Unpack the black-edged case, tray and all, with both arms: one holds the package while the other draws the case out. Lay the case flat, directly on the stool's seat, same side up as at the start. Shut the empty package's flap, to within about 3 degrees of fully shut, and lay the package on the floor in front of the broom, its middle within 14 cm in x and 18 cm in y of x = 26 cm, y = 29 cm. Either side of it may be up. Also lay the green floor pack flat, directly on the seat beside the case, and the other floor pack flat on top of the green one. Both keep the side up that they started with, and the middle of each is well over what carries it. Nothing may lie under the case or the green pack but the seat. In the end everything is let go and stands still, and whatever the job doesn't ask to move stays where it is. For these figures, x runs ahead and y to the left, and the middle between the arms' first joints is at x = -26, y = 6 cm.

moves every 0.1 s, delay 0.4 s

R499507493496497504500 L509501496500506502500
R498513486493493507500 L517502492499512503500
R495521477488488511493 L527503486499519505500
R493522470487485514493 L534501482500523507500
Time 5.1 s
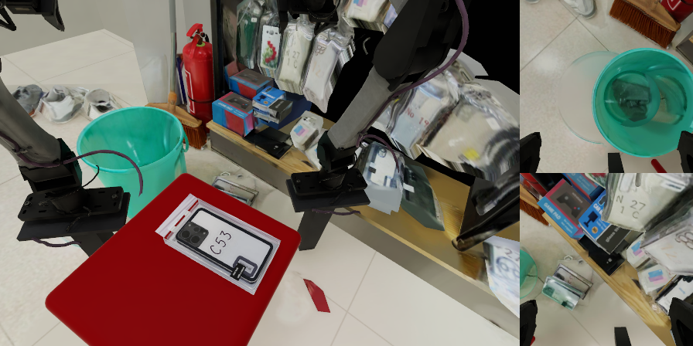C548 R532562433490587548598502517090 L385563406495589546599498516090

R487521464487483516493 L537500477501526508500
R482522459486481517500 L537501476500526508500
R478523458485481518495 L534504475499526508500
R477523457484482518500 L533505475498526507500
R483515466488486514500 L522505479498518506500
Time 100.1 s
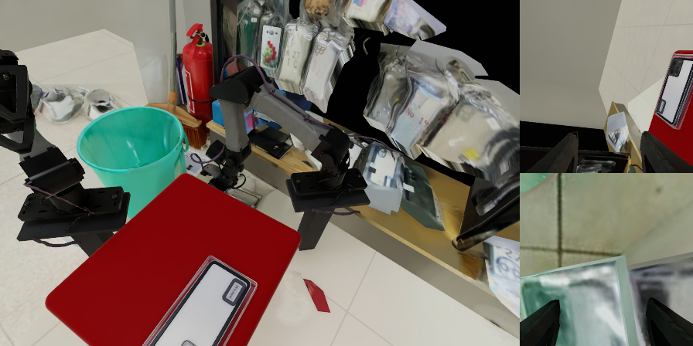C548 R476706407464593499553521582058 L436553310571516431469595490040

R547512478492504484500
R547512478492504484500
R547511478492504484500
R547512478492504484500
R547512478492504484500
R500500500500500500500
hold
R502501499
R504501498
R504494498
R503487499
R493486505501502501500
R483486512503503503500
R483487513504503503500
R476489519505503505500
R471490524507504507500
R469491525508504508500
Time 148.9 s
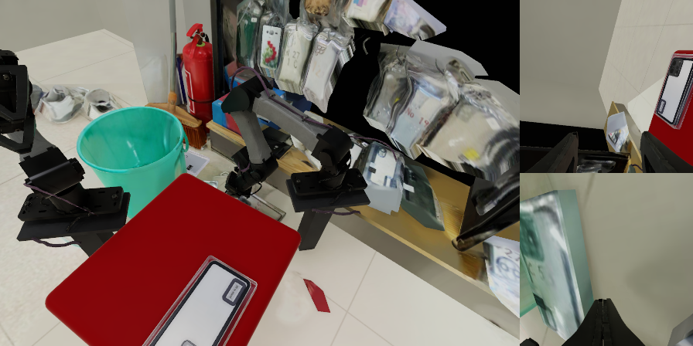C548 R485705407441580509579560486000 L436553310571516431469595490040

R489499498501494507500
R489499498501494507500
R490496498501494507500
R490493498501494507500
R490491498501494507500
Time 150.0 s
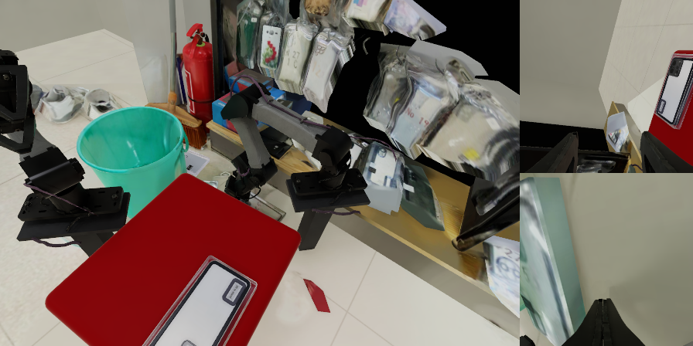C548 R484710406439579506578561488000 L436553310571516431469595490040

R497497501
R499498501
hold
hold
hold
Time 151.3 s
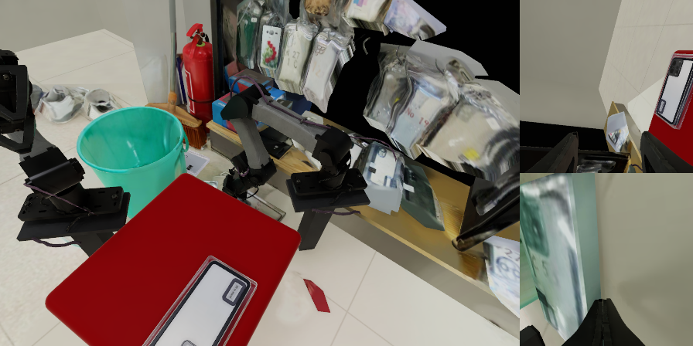C548 R480708407433574505574567494000 L436553310571516432469595490040

R499510496496503495500
R498509497497503495500
R500508498497503496500
R500508498497504495500
R499508499497504495500
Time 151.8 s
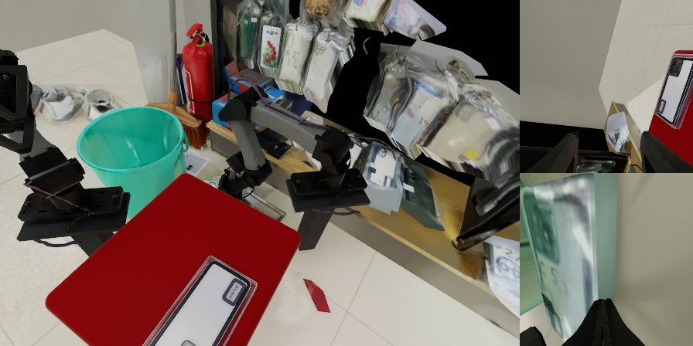C548 R475709407431573504572569496000 L436553310571516432469595490040

R499508499497504496500
R500506500498503496500
R501505500498503497500
R501505500498503497500
R501505500498503497500
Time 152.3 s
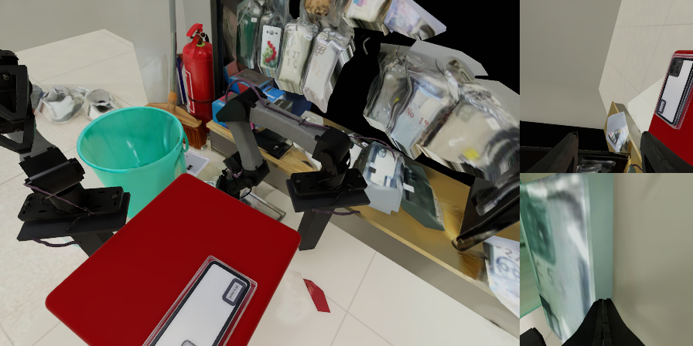C548 R473709406432573503573568495000 L436553310571516432469595490040

R501505500498503497500
R501504500499502497500
R501503500
hold
hold
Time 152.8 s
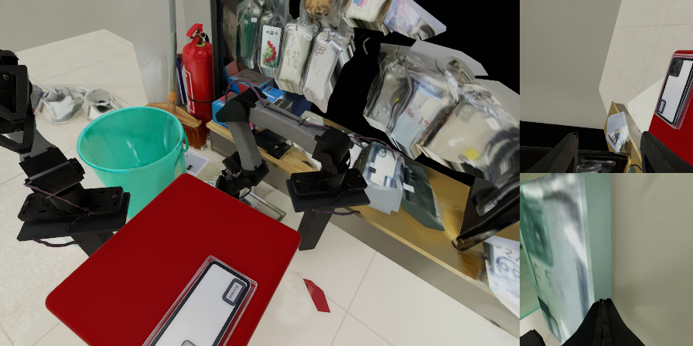C548 R473710406433574503574567494000 L436553310571516432469595490040

hold
hold
R498500501
R495500501
R494498501
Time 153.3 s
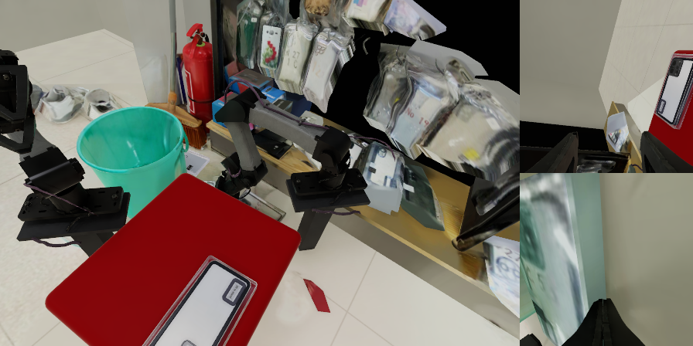C548 R473711406435576504575565492000 L436553310571516432469595490040

R494496501
R494493501
R494490501
R494488502
R494485502
R493482503
R492480504
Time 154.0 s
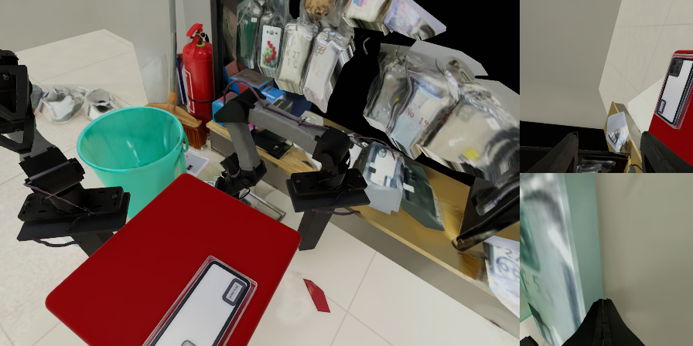C548 R473712406436577504576564492000 L436553310571516432469595490040

R492479504501500503500
R492478504501500503500
R493479504501500503500
R493479504502500503500
R493483504502499503500
R493485504502499503500
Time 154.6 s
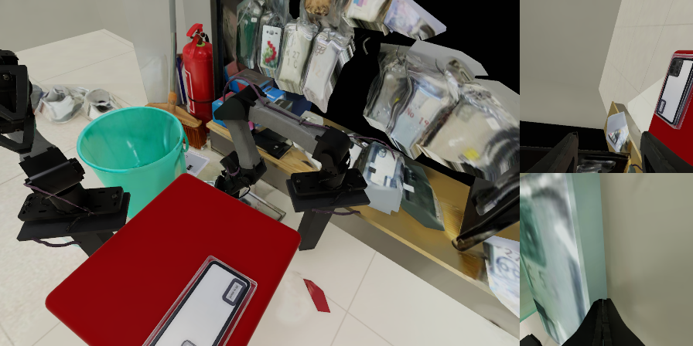C548 R473710406436577503577564491000 L436553310571516432469595490040

R493488504501499503500
R494489503501500503500
R494489503501500503500
R495489503501499503500
R495490503501499503500
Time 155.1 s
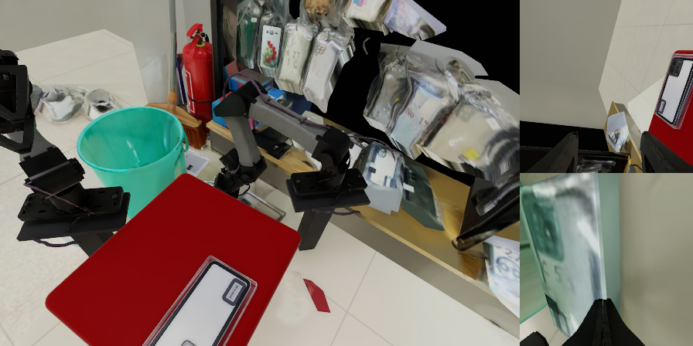C548 R473707406436577504576564491000 L436553310571516432469595490040

R495492503
R497495502
R499498501
hold
hold
hold
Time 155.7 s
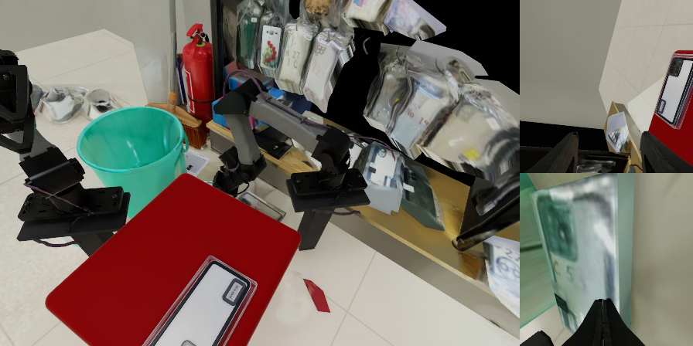C548 R472705407435576504576565492000 L436553310571516432469595490040

hold
hold
hold
hold
R510501499500500499500
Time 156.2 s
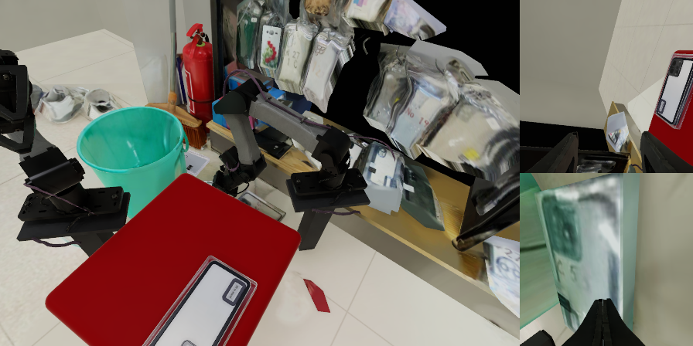C548 R471704407434575504575566492000 L436553310571516432469595490040

R519502498500500498500
R523507498500500496500
R521511500500500496500
R513514501501500497500
R511518498500500496500
R509521496499500495500
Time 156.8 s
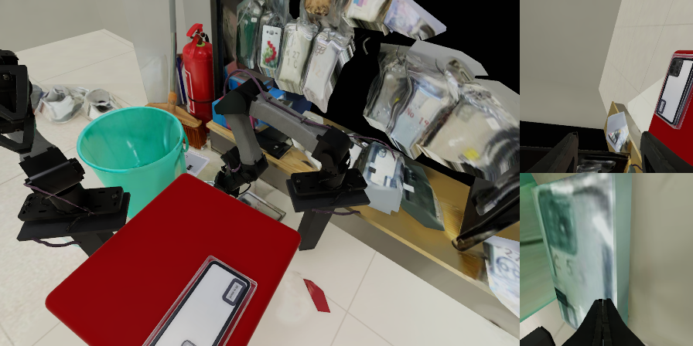C548 R474704406435576504575565492000 L436553310571516432469595490040

R508524495499500493500
R505523495498500493500
R505523494498501493500
R509523491497501492500
R510523489496501492500
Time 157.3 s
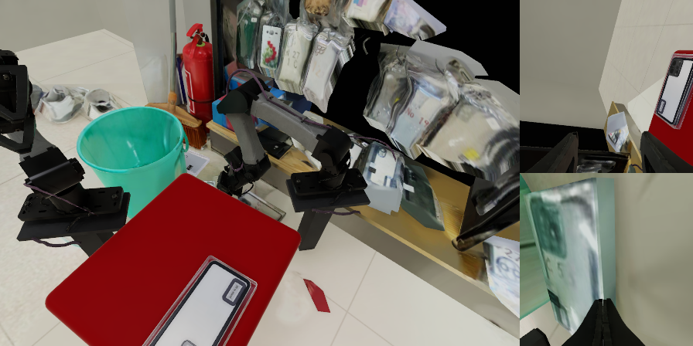C548 R475705407435576505576565493000 L436553310571516432469595490040

R511523490496501491500
R510522491496502491500
R508522491497502492500
R507521492497502492500
R508520493497503492500
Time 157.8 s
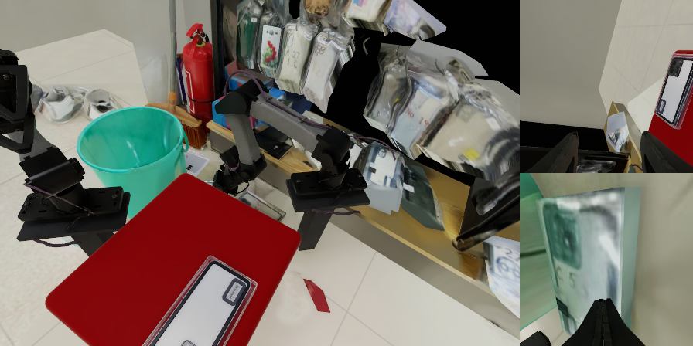C548 R471705409434575505575566495000 L436553310571516432469595490040

R512520494496503492500
R515520493496504492500
R515520494496503492500
R514519494497503493500
R514519494497503493500
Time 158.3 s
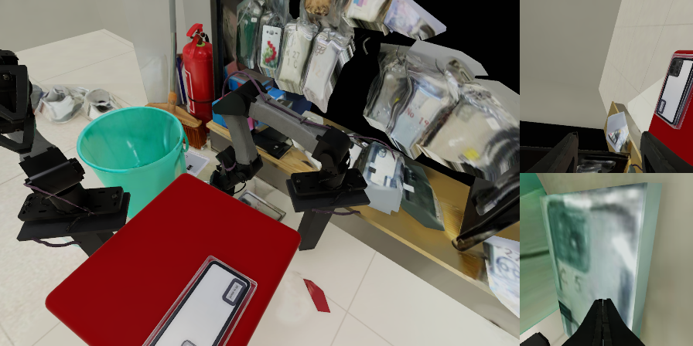C548 R468706408434575504575566496000 L436553310571516432469595490040

R513517494497503494500
R512514494498502494500
R511511494498501495500
R511510494498501495500
R510509495498501496500
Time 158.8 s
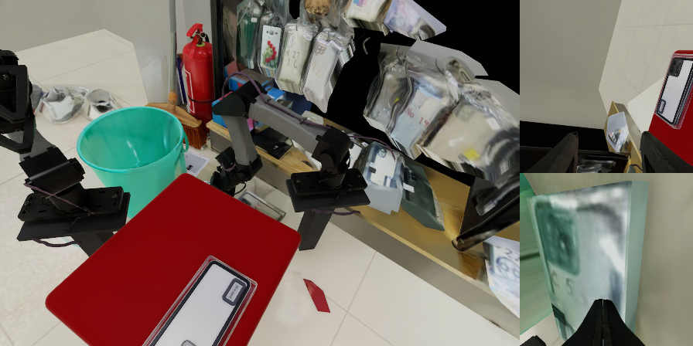C548 R469707408436577504576564494000 L436553310571516432469595490040

R510508495498501496500
R509508495498500496500
R509508495498500496500
R509507495498500496500
R509507495498500496500
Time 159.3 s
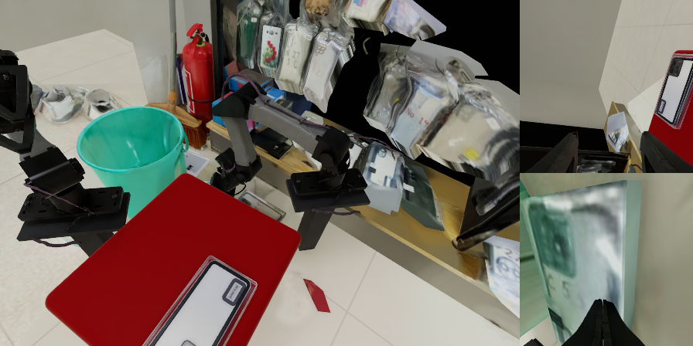C548 R469708408436577505577564493000 L436553310571516432469595490040

R509507495498500496500
R509507495498500496500
R509507495498500496500
R509507495498500496500
R509507495498500496500
R509507495498500496500
R500497501500500499500
R491487507502500501500
R491486507
R491485507
R501487506501500500500
R509488505500500499500
R508488506
R512489502500500498500
R514491501500499498500
R515492500499499497500
R514492500
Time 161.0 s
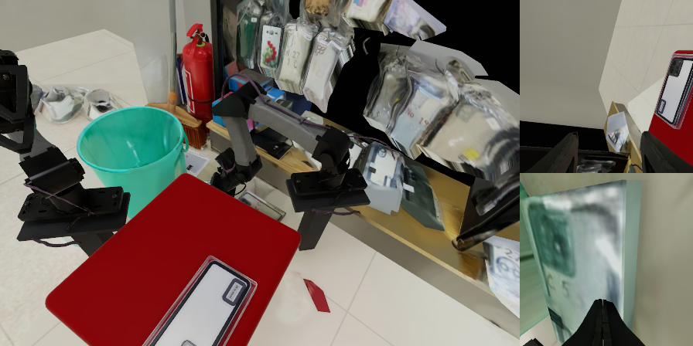C548 R470708408437578504577563493000 L436553310571516432469595490040

R513493500
R512493500499499498500
R512493499
R509493500
R508496500
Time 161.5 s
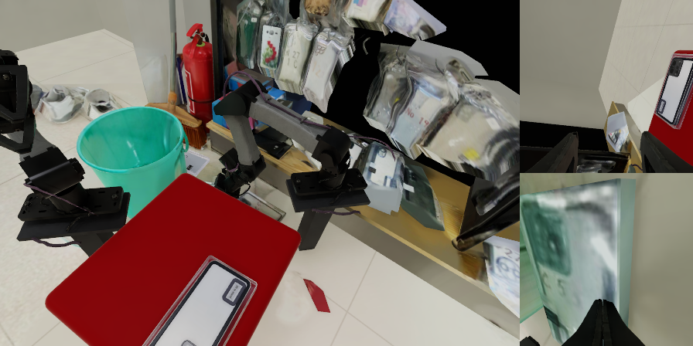C548 R475708407440580504579560491000 L436553310571516432469595490040

R507499500499498498500
R507499500
R507499500
R507498500
R507499500
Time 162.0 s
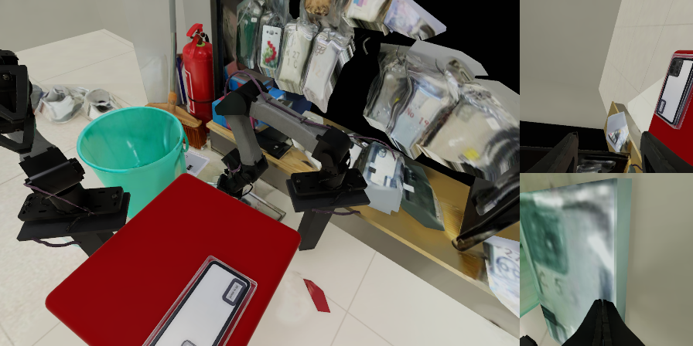C548 R477708406441580504580559491000 L436553310571516432469595490040

R506498500
R506499500
R505499500
R504499499
R503499499
hold
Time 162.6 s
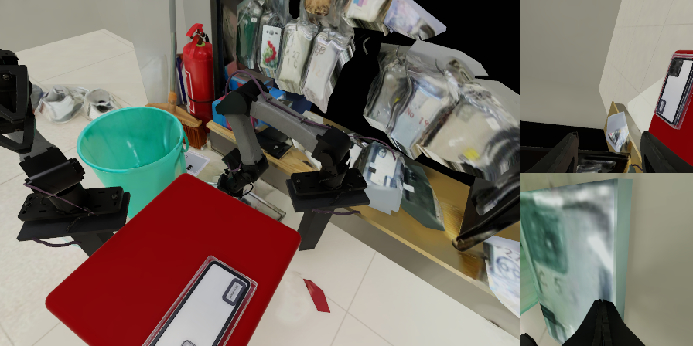C548 R477708406440580503580560492000 L436553310571516432469595490040

hold
R499499501
R498499501
R498499501
R498499501
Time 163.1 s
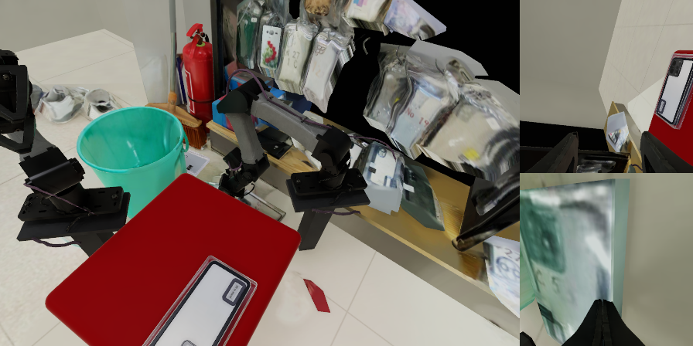C548 R479708406442581502581558491000 L436553310571516432469595490040

R498499501
R498499501
R498499501
R493495505503500504500
R488490509505500506500
R488491509505500506500
R488491508505500506500
R488491509504500506500
R488491509504500506500
R488491509504500506500
R488491508504500506500
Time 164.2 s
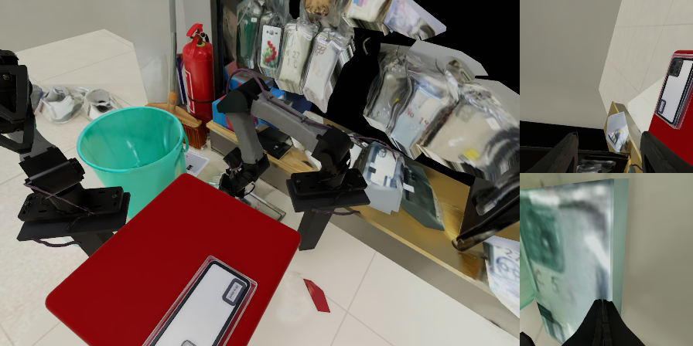C548 R479708406442582502581558491000 L436553310571516432469595490040

R488491508504500506500
R489492507504500505500
R489492507504500505500
R490493507503500505500
R490493507503500505500
R491494505502500504500
R492495503501499503500
R494497502
R496498501
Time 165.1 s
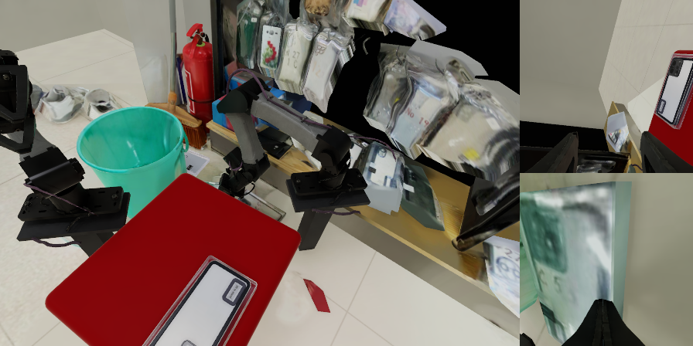C548 R479708407441581504580559492000 L436553310571516432469595490040

R497498499
R497498499
R498498500
R498498500
R498498500
R498498500
R498498500
R498499500
R498499500
R498499500
R498499501
R499499501
hold
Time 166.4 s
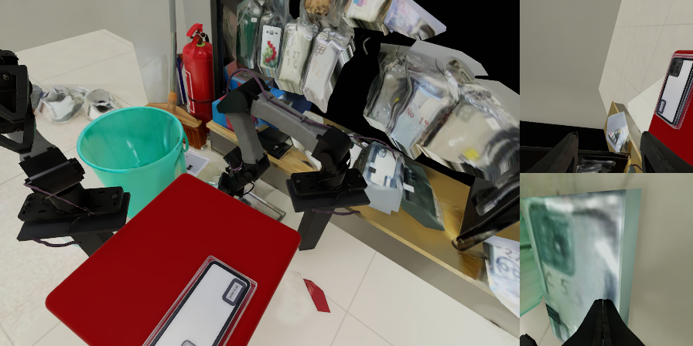C548 R478707407440580505580560493000 L436553310571516432469595490040

R504500497500500499500
R508502494499500498500
R511503492498500497500
R510502494
R512503492498500497500
R513503491498500497500
R514503490498500497500
R514503490498500497500
R513503491498500497500
R510503493498500497500
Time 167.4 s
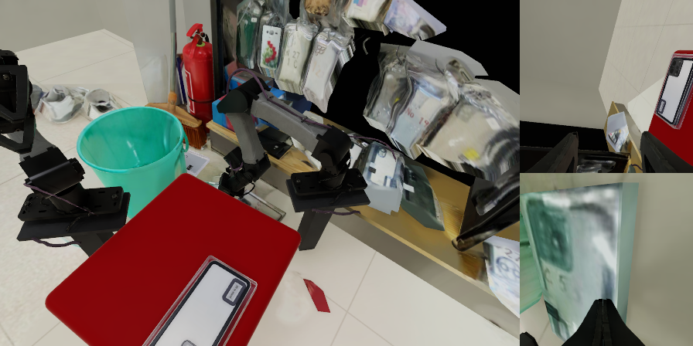C548 R479707406440580504580560492000 L436553310571516432469595490040

R508502494
R508502495
R508502495
R508502495
R507502495
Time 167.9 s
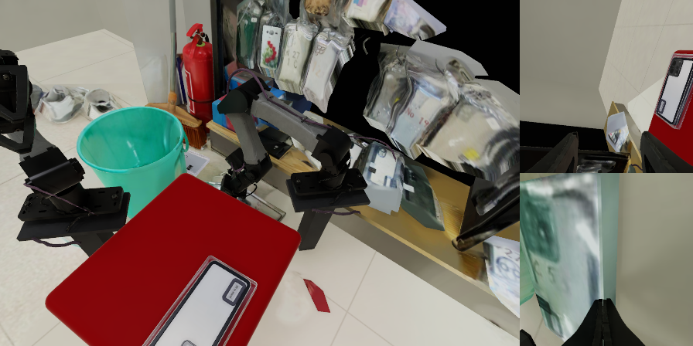C548 R481707405442581503581558492000 L436553310571516432469595490040

R505502497
R502501498
R502501499
R501501499
R501501499
hold
R501501499
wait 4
R502504500500501497500
R502507500501502495500
R501506501501502495500
R500507502501503494500
R500509503502504492500
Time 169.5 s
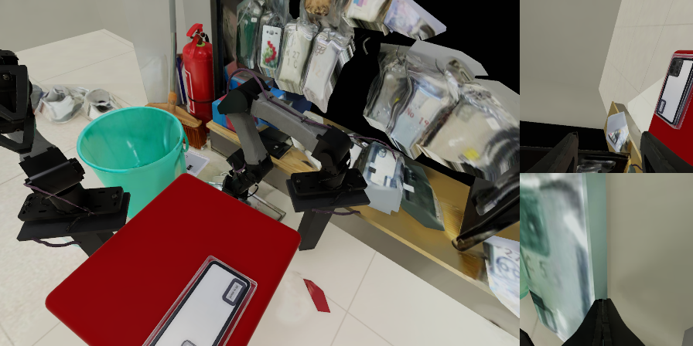C548 R483708404443582502582557491000 L436553310571516432469595490040

R499507504502504494500
R497504506502504496500
R497502507502504498500
R496501508502504499500
R495500507502504500500
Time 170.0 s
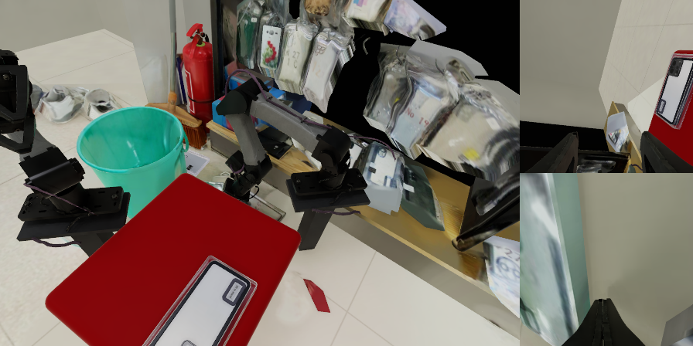C548 R485710401449586501586550491000 L436553310571516432469595490040

R494500507501504500500
R495500506
R497500504
hold
hold
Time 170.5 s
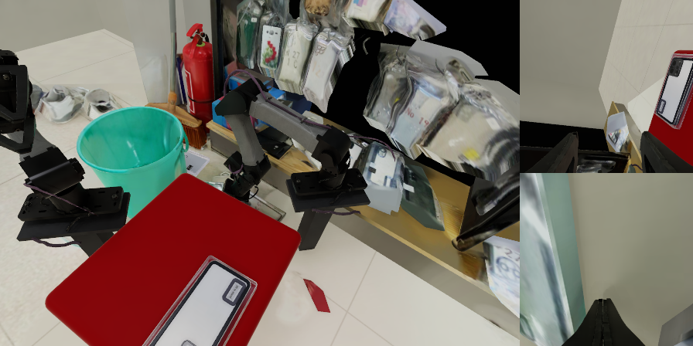C548 R485711402452588502587548490000 L436553310571516432469595490040

hold
hold
hold
R496500500501499502500
R493500500501499503500
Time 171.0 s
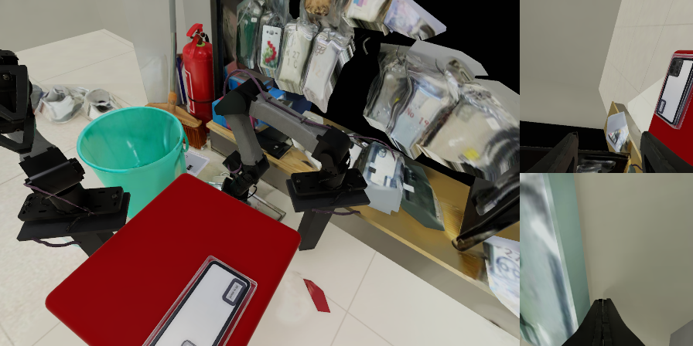C548 R484711403452588504587548488000 L436553310571516432469595490040

R488500501501499505500
R486501501501500506500
R485502501501500506500
R486503500500500506500
R487504499500499506500
R489505498500499506500
R494506496500499504500
R497508494499500503500
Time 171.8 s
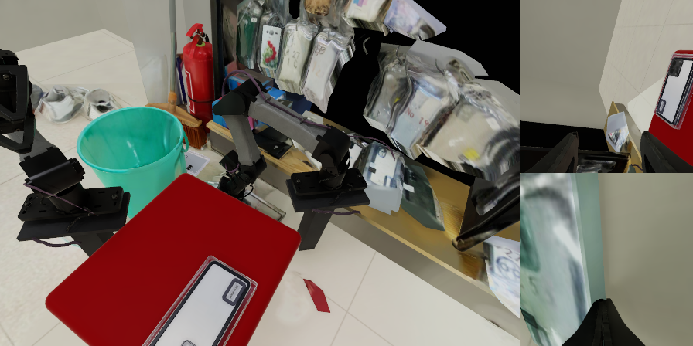C548 R479710405448586505585552489000 L436553310571516432469595490040

R498509493499500503500
R498510494499499503500
R498510494499499503500
R496510495499499504500
R497509495500499504500
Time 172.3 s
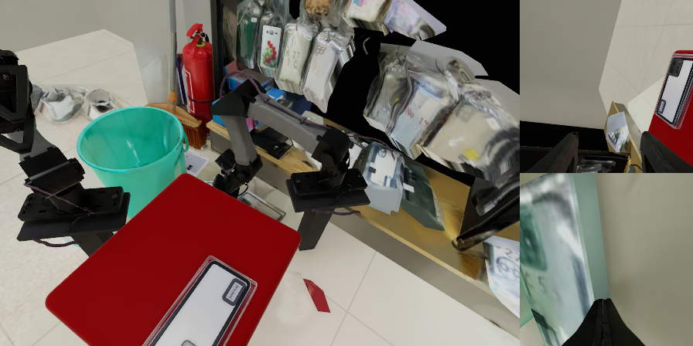C548 R474709406445583506582556489000 L436553310571516432469595490040

R498508495500499504500
R498507495500499504500
R498506495500498504500
R498506495500498504500
R498506495500498504500
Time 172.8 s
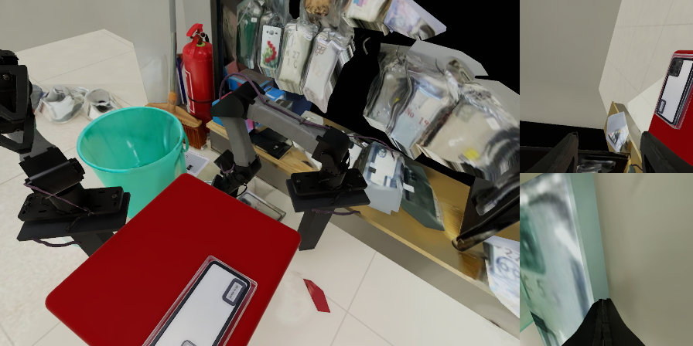C548 R473710406444583506582556488000 L436553310571516432469595490040

R498504496500498503500
R497500497500498503500
R497499497
R498499497
R498499498
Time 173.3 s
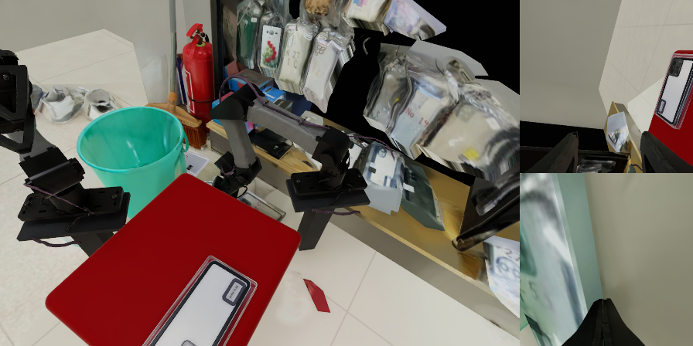C548 R473712406444582507581557488000 L436553310571516432469595490040

R498499498
R499499498
R499499499
hold
hold
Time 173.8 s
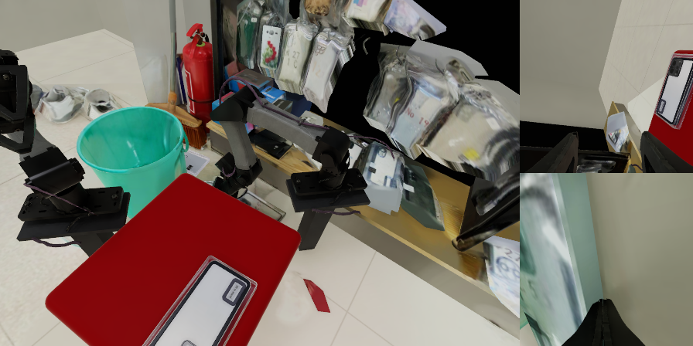C548 R473712405442581506581558489000 L436553310571516432469595490040

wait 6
R497498502501500501500
R496496503502500502500
R495495503502500503500
R495493503502500505500
R495491503503500506500
R495489503503500507500
R495487505503501507500
R496486506503501507500
R496486507503502508500
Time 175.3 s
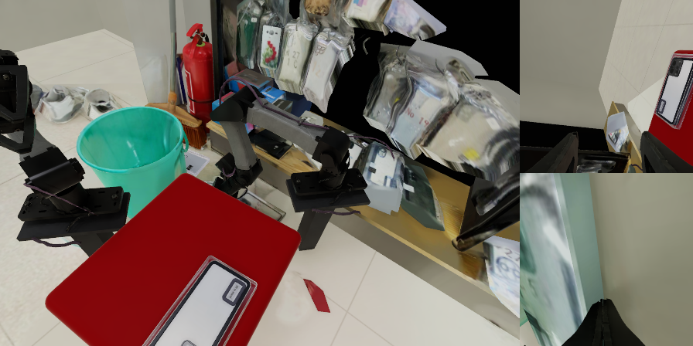C548 R473712405441581505580559489000 L436553310571516432469595490040

R496486508503502508500
R496485509504503508500
R496485509503503508500
R496486509503503507500
R497487510502503507500
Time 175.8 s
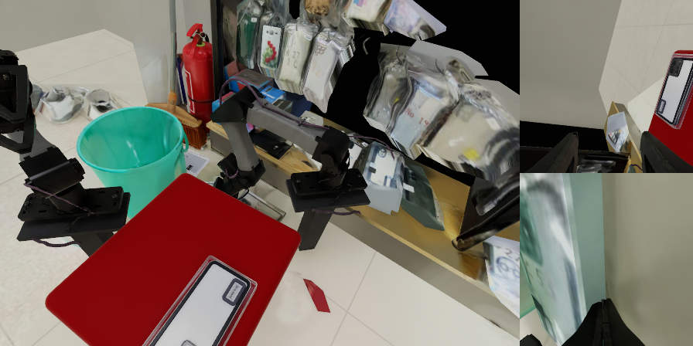C548 R472709403437578504577563490000 L436553310571516432469595490040

R497488509502503506500
R497488509502503506500
R497490509502504505500
R498491510502504504500
R498492510502504504500
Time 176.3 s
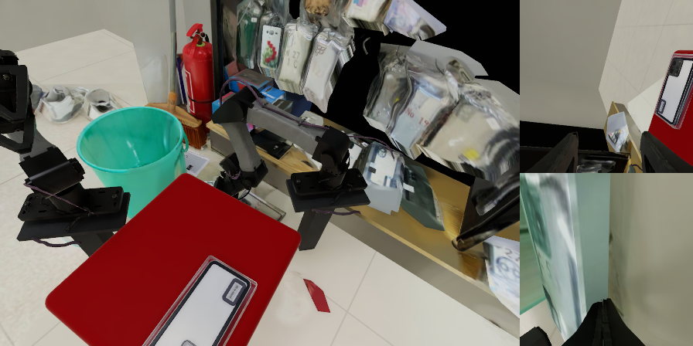C548 R472707402433575504574567492000 L436553310571516432469595490040

R498493511502504504500
R498493510502504503500
R498494509502503503500
R498496506501502502500
R498497505
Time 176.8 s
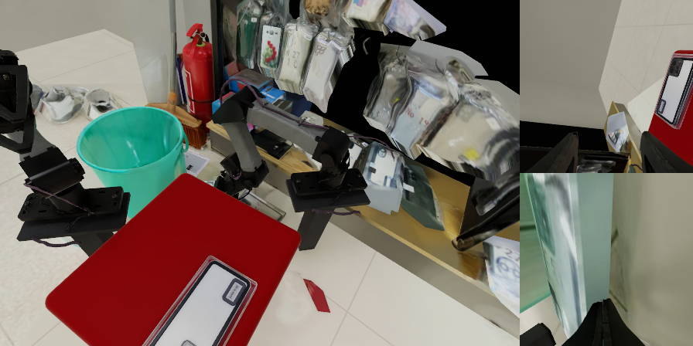C548 R472706402432573504573568492000 L436553310571516432469595490040

R499498504
R499499503
R499499502
R499499502
R499499502
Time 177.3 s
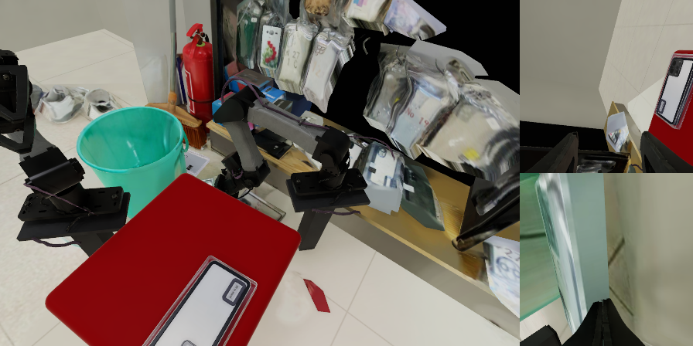C548 R472705404430571506571570491000 L436553310571516432469595490040

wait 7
R499498501501500500514
R499497500501500501508
R500496500501500502513
R500495500501500502506
R500495500501500502517
R498494500501500502513
R497494500501500503519
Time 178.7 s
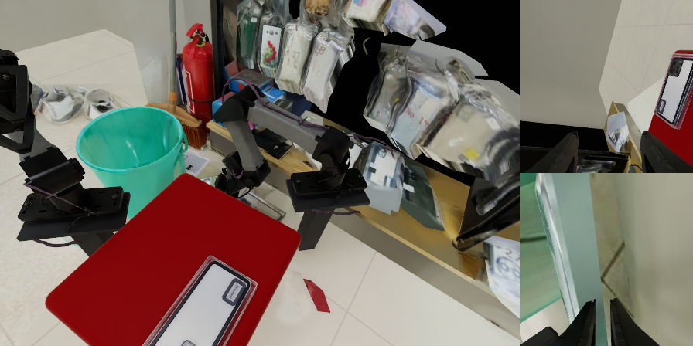C548 R472704405430571506570571490010 L436553310571516432469595490040

R495493501501500503513
R493492502501500504515
R492493501500500504509
R491493501500500504506
R491494500499500503500
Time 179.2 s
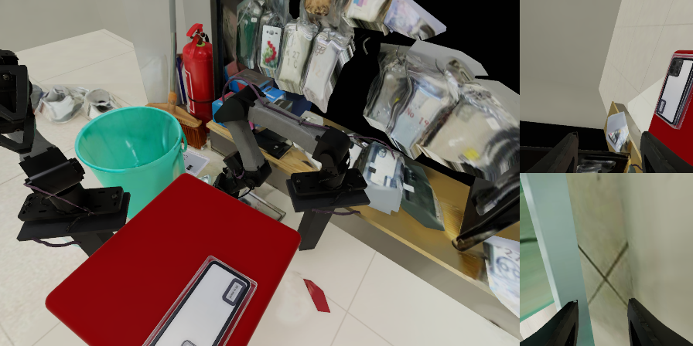C548 R472703405428569508569572491036 L436553310571516432469595490040

R491496500499500502500
R492498500499500502500
R494500500
R495502498
R498505496497500498500
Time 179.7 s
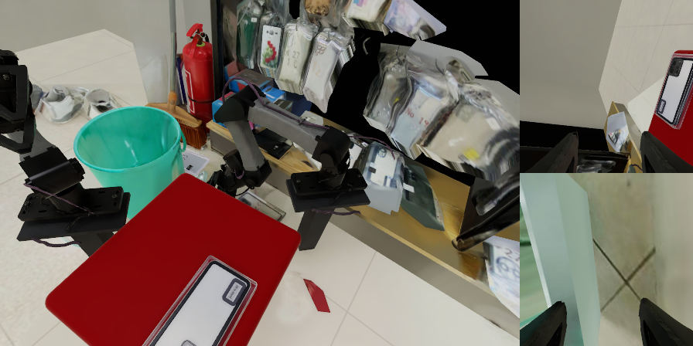C548 R469700406423564509563577492049 L436553310571516432469595490040

R500507494497500496500
R501508492496500496500
R503509492496500495500
R504509492496500495500
R505510492497500494500
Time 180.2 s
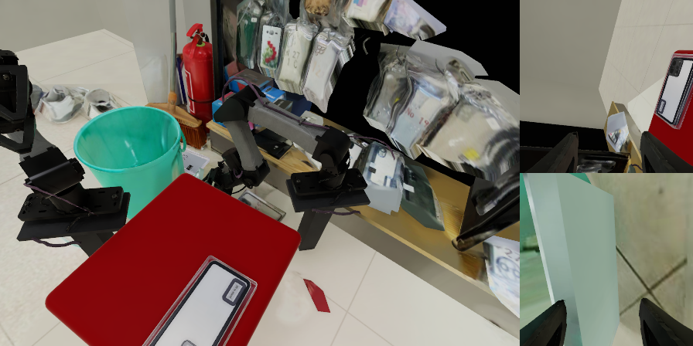C548 R465697408420559510558581494049 L436553310571516432469595490040

R506510492497500494500
R506510492497500494500
R506510492497500494500
R506510492497500494500
R506510493497500494500
